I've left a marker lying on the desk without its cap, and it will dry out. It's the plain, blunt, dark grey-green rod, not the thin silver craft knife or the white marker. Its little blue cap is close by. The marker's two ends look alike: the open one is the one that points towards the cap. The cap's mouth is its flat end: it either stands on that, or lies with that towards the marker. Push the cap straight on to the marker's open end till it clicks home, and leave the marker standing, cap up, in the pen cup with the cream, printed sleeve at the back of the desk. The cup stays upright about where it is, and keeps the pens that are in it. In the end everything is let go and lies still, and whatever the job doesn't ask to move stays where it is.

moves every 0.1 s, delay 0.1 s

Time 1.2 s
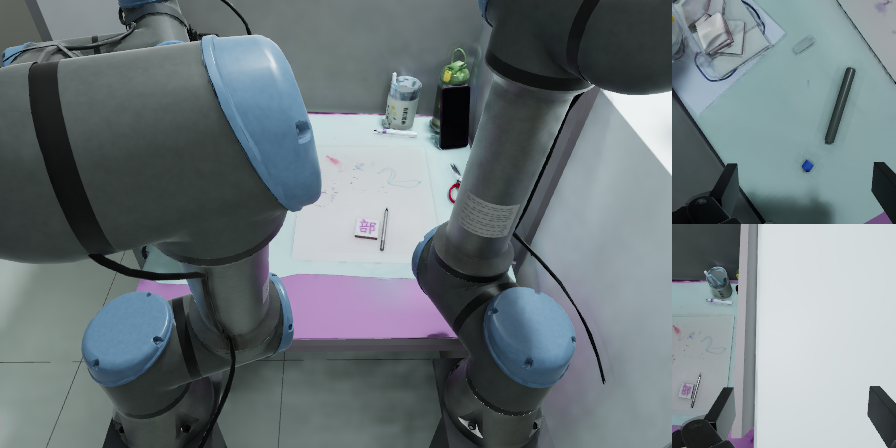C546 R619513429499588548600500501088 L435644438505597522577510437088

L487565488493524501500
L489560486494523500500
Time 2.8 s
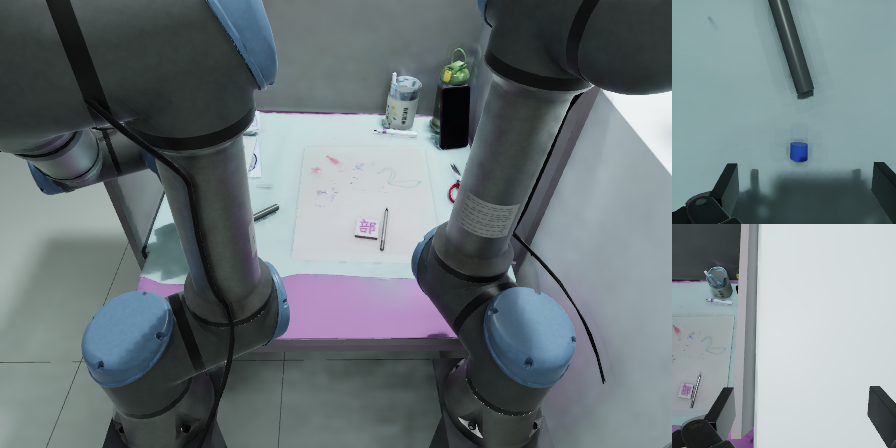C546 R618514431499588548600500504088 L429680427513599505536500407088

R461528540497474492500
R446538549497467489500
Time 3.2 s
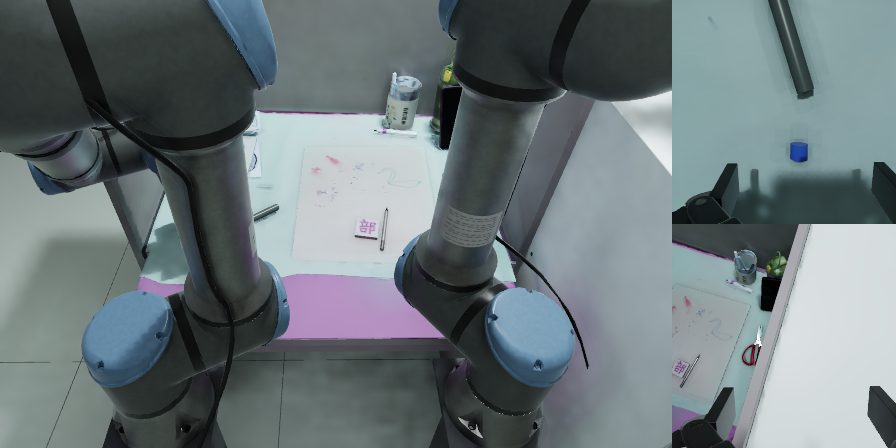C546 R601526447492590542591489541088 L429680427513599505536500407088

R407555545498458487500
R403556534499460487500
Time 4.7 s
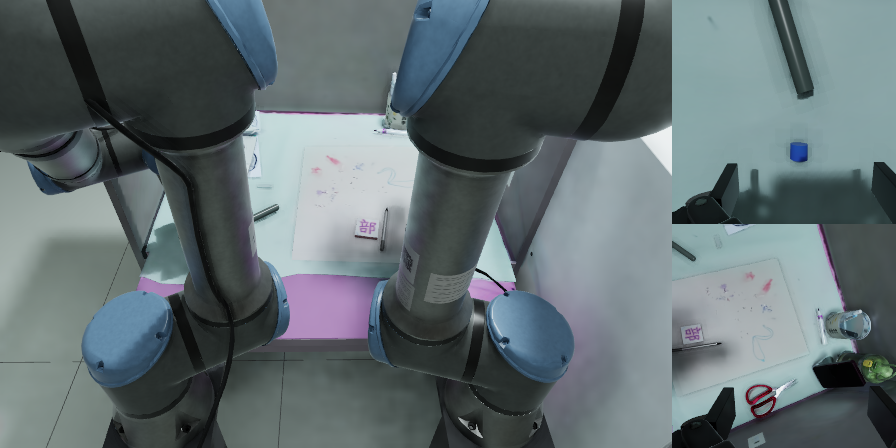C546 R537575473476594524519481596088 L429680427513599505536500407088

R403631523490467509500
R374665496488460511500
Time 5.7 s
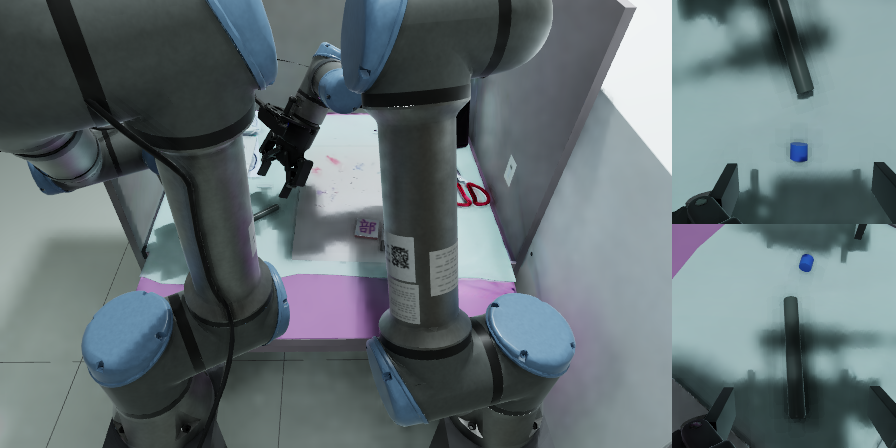C546 R462677448455583467441500580088 L429680427513599505536500407088

R492512489499497501500
hold
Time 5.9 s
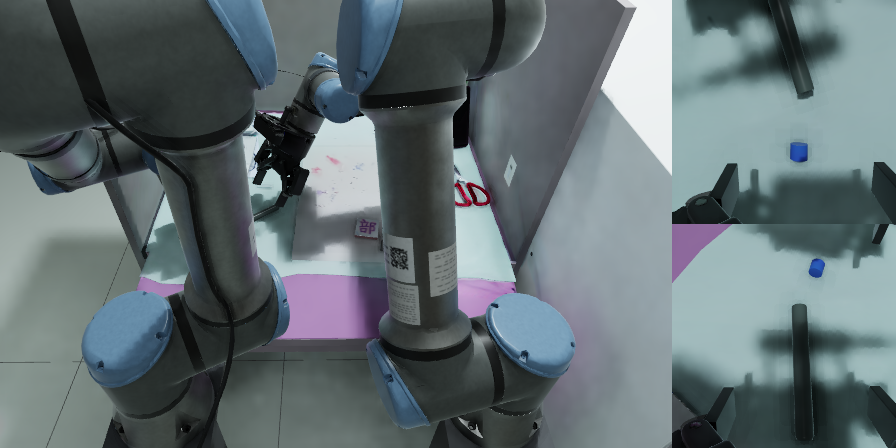C546 R460680445455582465438500579088 L429680427513599505536500407088

hold
hold
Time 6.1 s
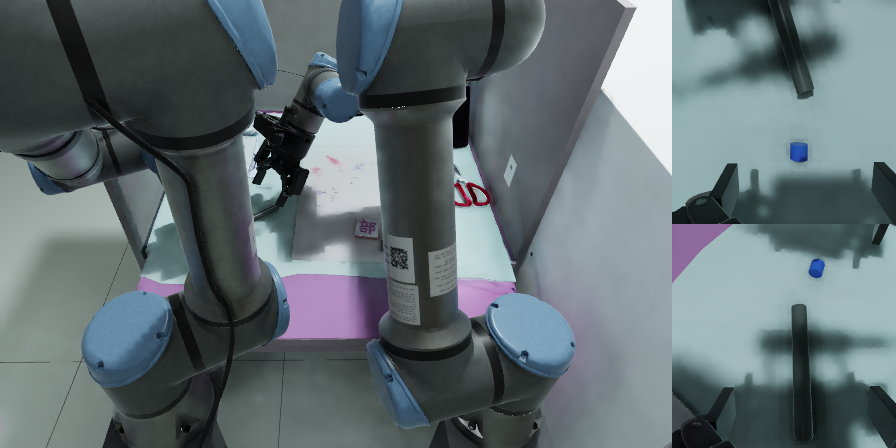C546 R460680445455582465438500579088 L429680427513599505536500407088

hold
R497505498500500500484 L500505500500500500484
R494510497500500500484 L499510500500500500484
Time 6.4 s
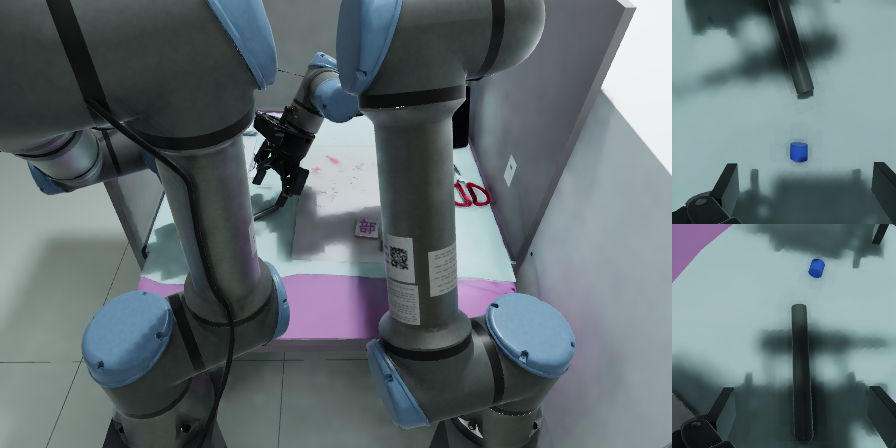C546 R460680445455582465438500579088 L429680427513599505536500407086

R491513495500500500467 L498514500500501500469
R491514495500500500482 L497514499500501500483
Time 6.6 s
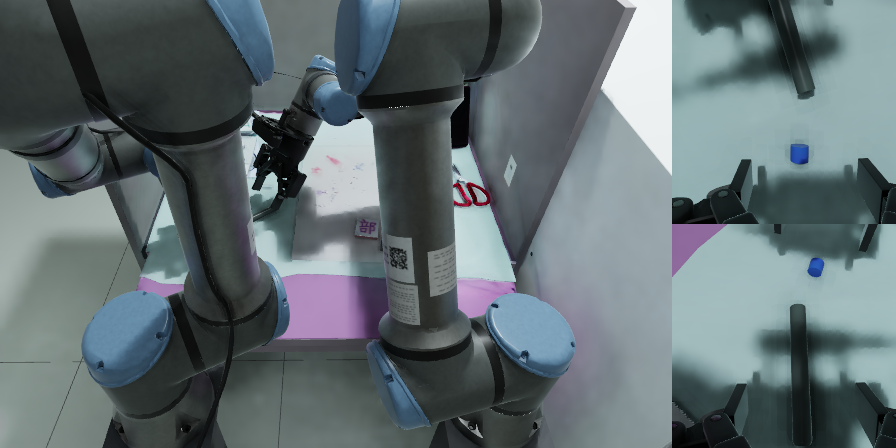C546 R459682444455582465438500579072 L429683427513599505536500407070

R491513494500500500467 L498514499500501500468
R492514494500500500482 L498515499500501500483
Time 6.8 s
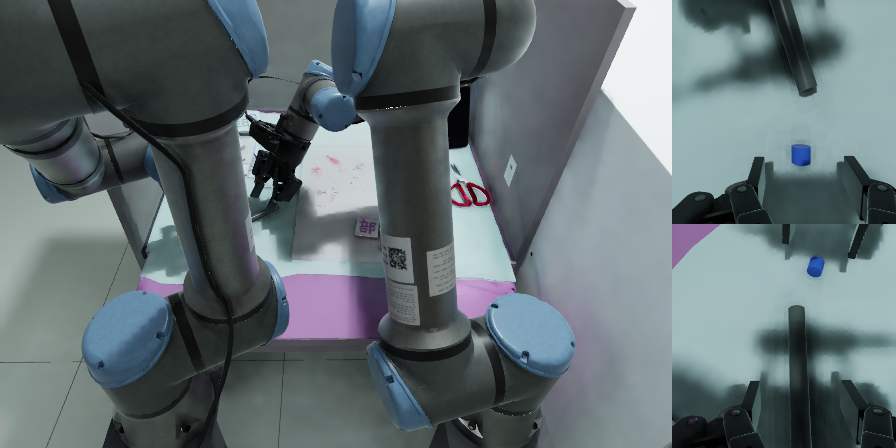C546 R457685443455582465438500579055 L429685427513599505535500406053

R492514493499500500478 L498514500500501500479
R492514494499500500493 L498514500500500500494
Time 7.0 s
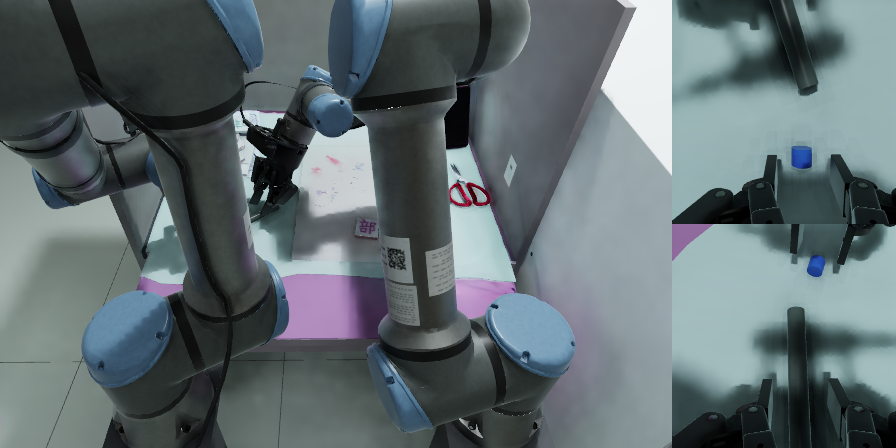C546 R456687442455582465438500579038 L428688427513599505534500406038

R493512494500500500491 L499512500500500500492
R494510495 L499510500
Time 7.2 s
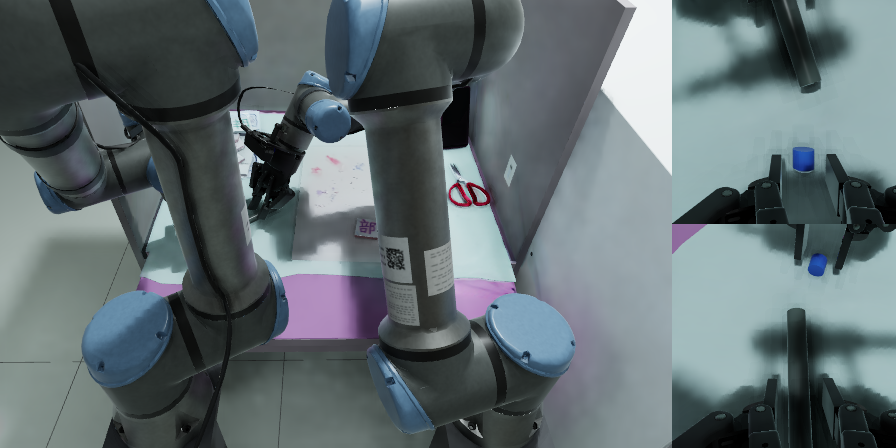C546 R454689442455582465438500579032 L428690427513599505535500406032

R497506496500499500468 L500505500500500500468
R499503498499499500471 L500502500500500500470
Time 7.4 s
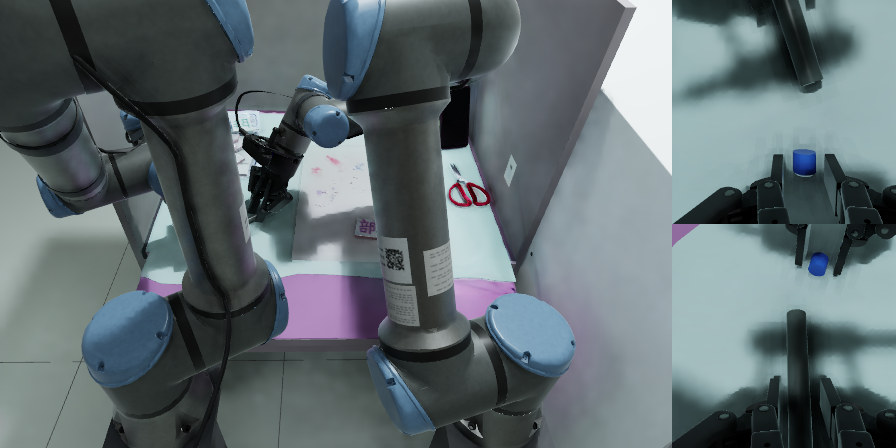C546 R453691441455582465438500579029 L428691427513599505534500406027

R500500499500500500472 L500500500500500500473
R500500500500500500485 L500500500500500500485
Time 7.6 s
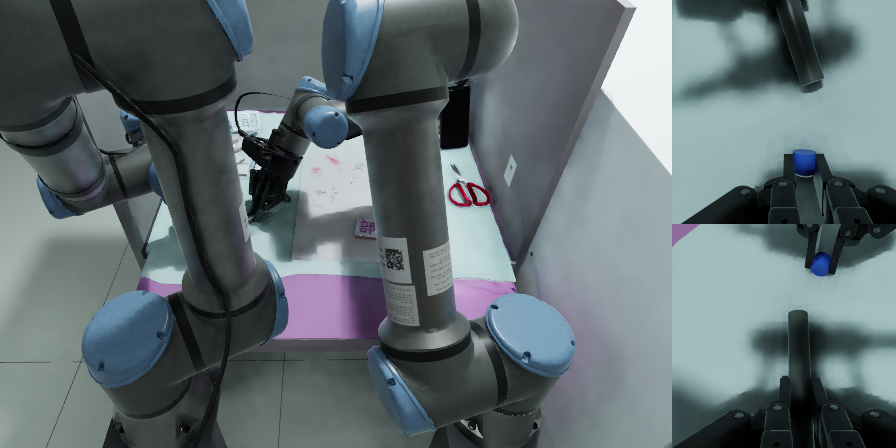C546 R453691441455582464438500578016 L428691427513599505535500406015

R500500500500500500485 L500500500500500500485
R500500499500500500485 L500500500500500500485
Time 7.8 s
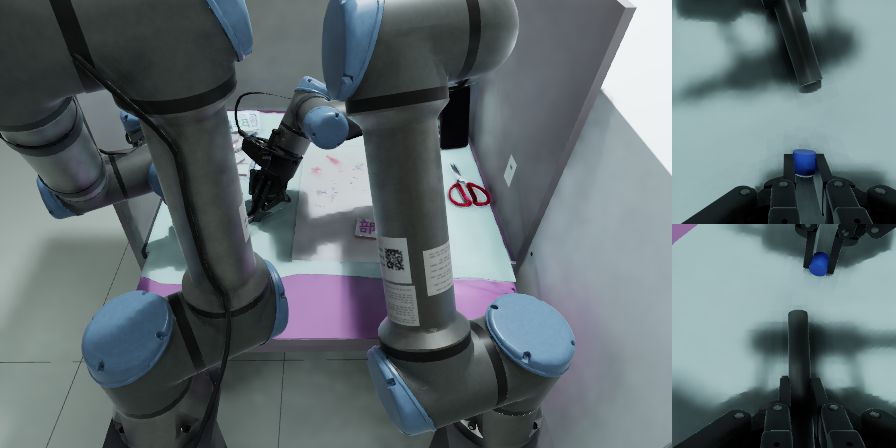C546 R453691441455582464438500578016 L428691427513599505535500406015

hold
hold
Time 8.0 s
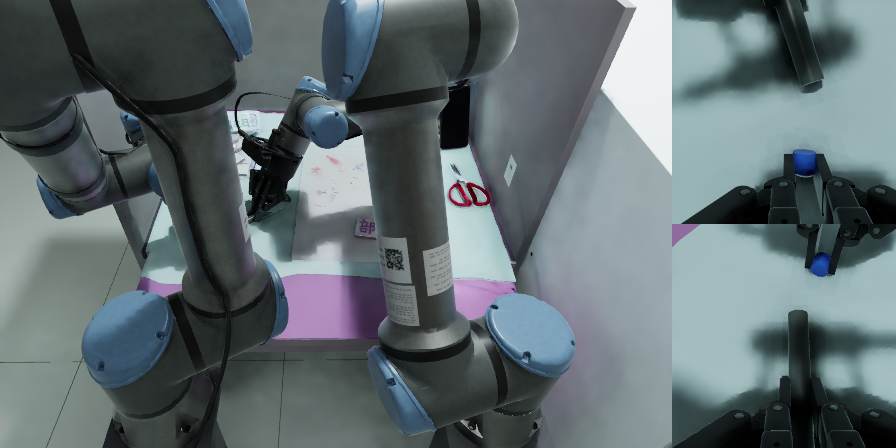C546 R453691441455582465438500579016 L428691427513599505535500406015

hold
hold
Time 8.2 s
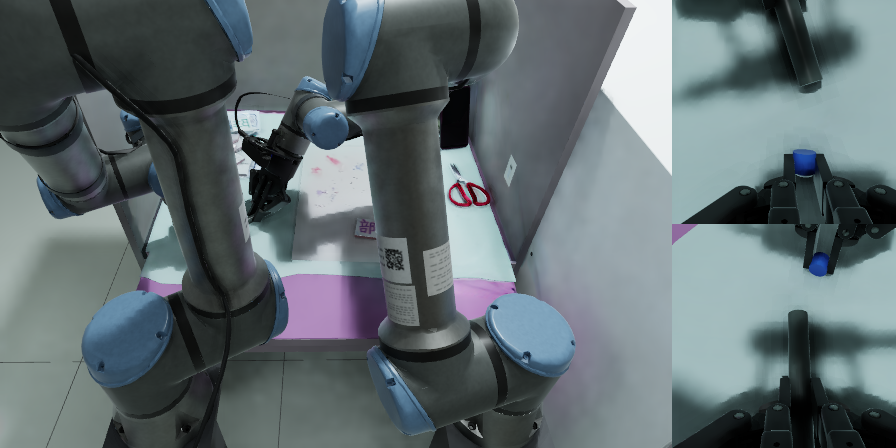C546 R453691441455582465438500579016 L428691427513599505535500406015

R502495501498501500490 L502495502501501501490
R503491502497502500490 L503490504503502502490
R509481508491507500490 L509479514508505505490
